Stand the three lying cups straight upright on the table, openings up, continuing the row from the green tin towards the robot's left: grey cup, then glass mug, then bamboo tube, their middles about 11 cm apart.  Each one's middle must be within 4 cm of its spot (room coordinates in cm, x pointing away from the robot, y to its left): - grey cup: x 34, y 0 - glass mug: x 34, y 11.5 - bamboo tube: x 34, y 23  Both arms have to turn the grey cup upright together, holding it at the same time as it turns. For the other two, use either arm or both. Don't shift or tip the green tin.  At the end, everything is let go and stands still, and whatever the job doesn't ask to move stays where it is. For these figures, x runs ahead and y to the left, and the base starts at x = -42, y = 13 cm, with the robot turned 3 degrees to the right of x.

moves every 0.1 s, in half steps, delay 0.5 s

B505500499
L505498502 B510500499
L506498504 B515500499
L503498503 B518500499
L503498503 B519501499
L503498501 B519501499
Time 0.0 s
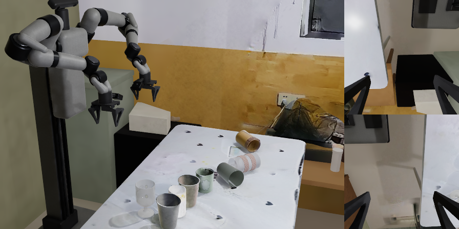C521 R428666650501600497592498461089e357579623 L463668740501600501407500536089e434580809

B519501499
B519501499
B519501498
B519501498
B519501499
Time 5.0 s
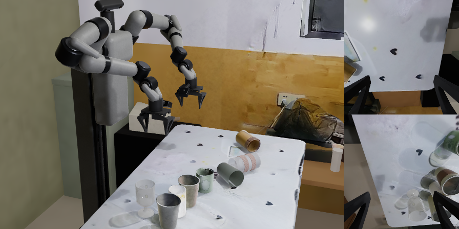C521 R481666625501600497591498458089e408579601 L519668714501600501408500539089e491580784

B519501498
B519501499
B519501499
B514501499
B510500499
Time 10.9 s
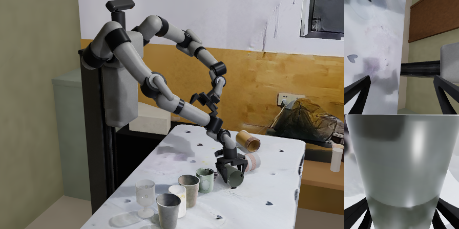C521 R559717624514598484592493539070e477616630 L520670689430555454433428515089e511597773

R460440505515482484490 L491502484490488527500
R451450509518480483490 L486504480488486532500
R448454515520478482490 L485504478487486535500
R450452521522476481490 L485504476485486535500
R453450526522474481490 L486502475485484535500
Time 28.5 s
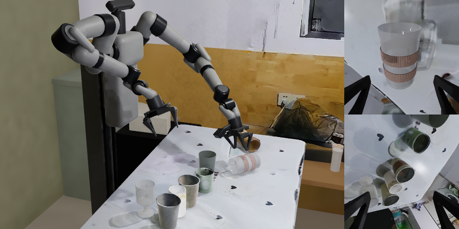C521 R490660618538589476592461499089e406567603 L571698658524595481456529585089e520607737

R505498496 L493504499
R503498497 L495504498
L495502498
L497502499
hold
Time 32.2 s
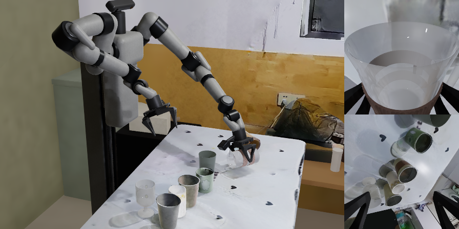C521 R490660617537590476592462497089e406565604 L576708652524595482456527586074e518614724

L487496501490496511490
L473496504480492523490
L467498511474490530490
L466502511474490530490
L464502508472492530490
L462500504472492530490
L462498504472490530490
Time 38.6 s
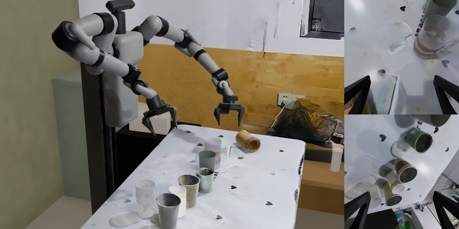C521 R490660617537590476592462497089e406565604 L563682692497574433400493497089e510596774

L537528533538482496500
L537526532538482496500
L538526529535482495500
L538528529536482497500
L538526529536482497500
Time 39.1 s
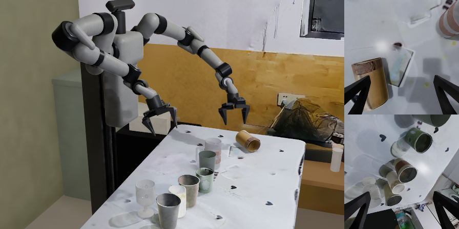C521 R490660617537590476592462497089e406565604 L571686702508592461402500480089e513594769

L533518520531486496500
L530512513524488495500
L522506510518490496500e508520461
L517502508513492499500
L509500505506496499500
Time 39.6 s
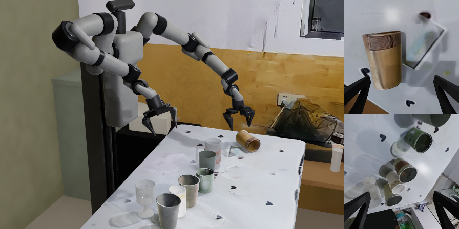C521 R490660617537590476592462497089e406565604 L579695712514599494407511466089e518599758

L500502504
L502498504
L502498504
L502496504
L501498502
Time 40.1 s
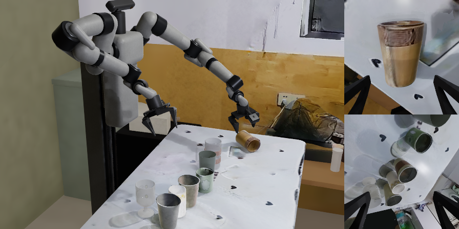C521 R490660617537590476592462497089e406565604 L585698715516598513410520462089e520604747

L501498502
hold
hold
L510526502
L519556502500502500500
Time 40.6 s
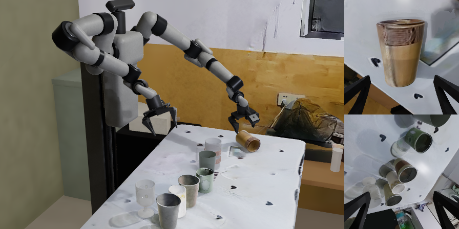C521 R490660617537590476592462497089e406565604 L585698715516598513410520462089e521605746

L512568497
L502572490497504503500
L507564490
L504550494
L497534493
L499522489
L501510493498502501492
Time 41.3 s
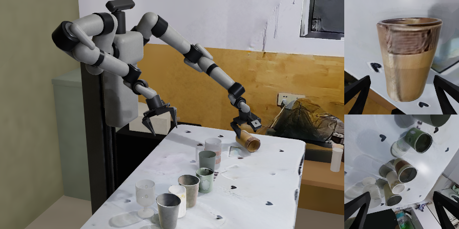C521 R490660617537590476592462497089e406565604 L589709717517598515410521462089e520610740

L499506494498502501492
L499502494498502501485
L499502494498502501485
L499502494498502501485
L500500496497502499485
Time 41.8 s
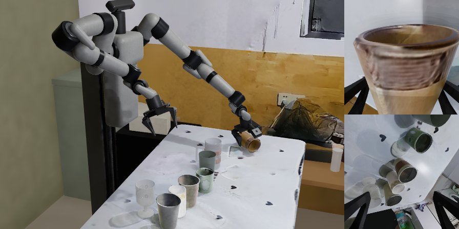C521 R490660617537590476592462497089e406565604 L590717718516598514410521462087e520615733

L500500496497502499492
L498502496498500501492
L500466496500502500492
L499432498
L505438502
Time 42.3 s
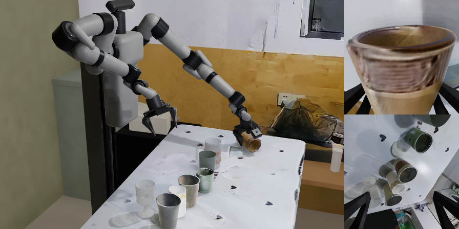C521 R490660617537590476592462497089e406565604 L590717717516598514410520462073e520614733

L523460522504496494490
L510488522505496496490
L500498515
L500496515
L501494513
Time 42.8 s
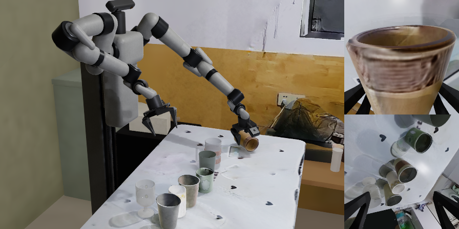C521 R490660617537590476592462497089e406565604 L587712713514598511408517464073e520612736

L502496508
L502498504
hold
hold
L487496491485500496490
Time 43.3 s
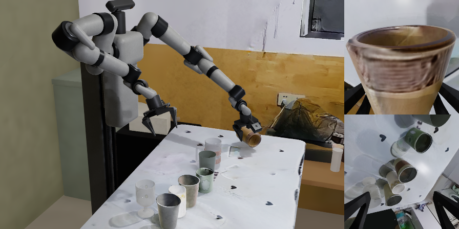C521 R490660617537590476592462497089e406565604 L589709716516598513409520463073e520610739

L475496479471502489490
L469498486465502487490
L467504495465500487490
L469500490464500488490
L470498483463500486490
L472496482465500486490
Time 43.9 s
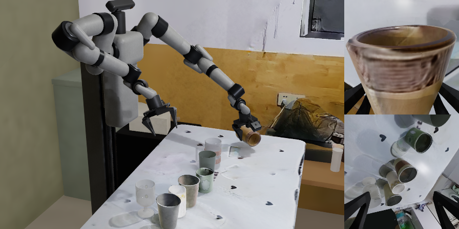C521 R490660617537590476592462497089e406565604 L588708713519598506410519462073e520610743

L469498481464500488490
L468498479464500488490
L471496480463500486490
L468496479463502486490
L468496479463502486490
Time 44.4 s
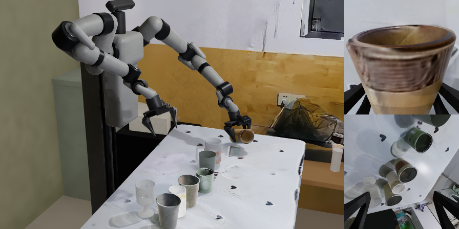C521 R490660617537590476592462497089e406565604 L579707707529592475411517458073e514611763

L470496479463500486490
L469494475463500486490
L466494474463502486490
L466494474463502486490
L469496477463502486490
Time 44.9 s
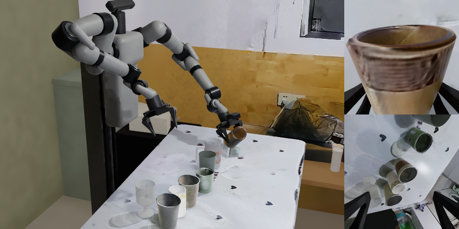C521 R490660617537590476592462497089e406565604 L570706700539573444412512454073e506614773

L470498479465502486490
L466498474463502486490
L460496466461504487490
L462498469462502489490
L463500473466502489490
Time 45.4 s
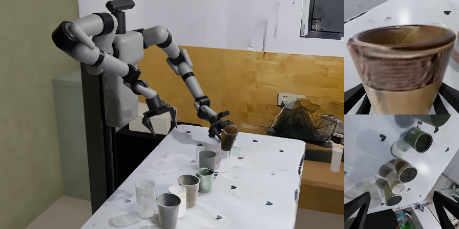C521 R490660617537590476592462497089e406565604 L562704695546547424413507452073e500622776

L475498479477502493490
L483506483485502496490
L493508490489502494490
L496510491489502494490
L488510488489502496490
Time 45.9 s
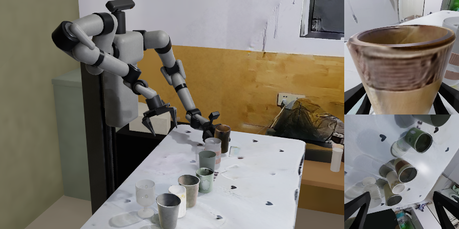C521 R490660617537590476592462497089e406565604 L555703689549517414413502451073e493634773

L490506492493502499490
L495504494
L501504497
L503504497
L500504496
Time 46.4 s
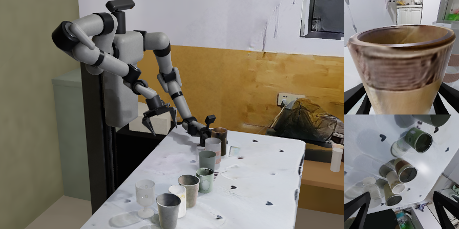C521 R490660617537590476592462497089e406565604 L552706687549508413413500451073e489641769

L498502496
L497502497499500498518
L497502497499502498518
L497502499499500498514
hold
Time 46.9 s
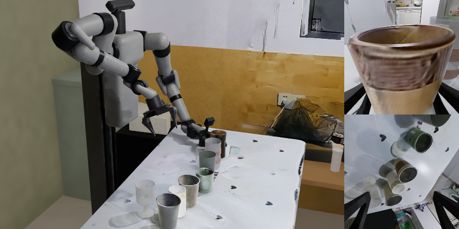C521 R490660617537590476592462497089e406565604 L552708687548507413412499452073e488644767

hold
hold
hold
hold
hold
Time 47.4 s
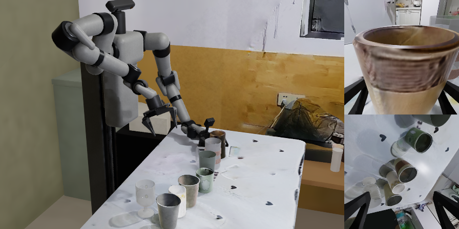C521 R490660617537590476592462497089e406565604 L552708686548506412412500452089e488644766

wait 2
L485494525
L471486551
L471488560
L465474567
L459448568
L460422571
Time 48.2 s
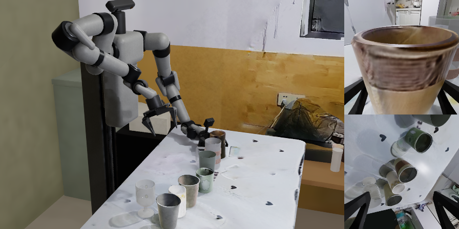C521 R490660617537590476592462497089e406565604 L551707687548505413412500452089e488643768

L468414572
L483442543
L498478519
L503498501
hold
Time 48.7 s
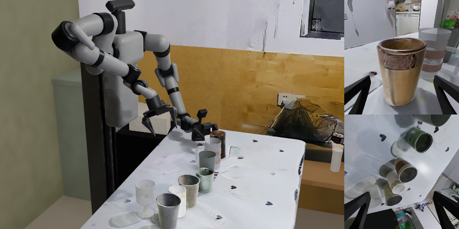C521 R490660617537590476592462497089e406565604 L543699700548504413412500452089e487635778

hold
hold
hold
hold
hold
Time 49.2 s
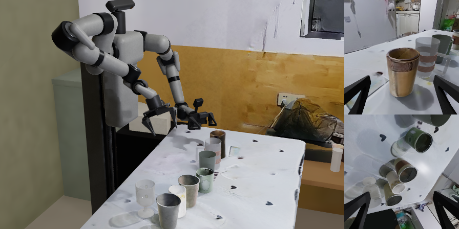C521 R490660617537590476592462497089e406565604 L540690708548506413412501452089e489622786

hold
hold
hold
hold
hold
hold
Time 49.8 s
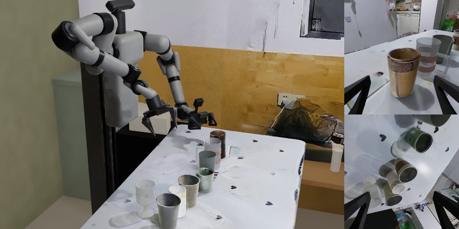C521 R490660617537590476592462497089e406565604 L540690708548506413413500452089e489622786

done
